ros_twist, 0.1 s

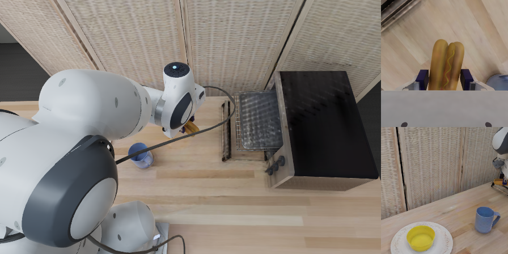R 399 -165 177, -2 -1 -100, -82 57 2, 48. Camera 0 -249 927, 46 8 -89, 4 -100 -7

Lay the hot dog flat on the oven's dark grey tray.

twist: {linear: {x: 0.037, y: -0.134, z: 0.001}, angular: {x: 0.01, y: 0.03, z: 0.52}}
gripper: {position: 0.042}
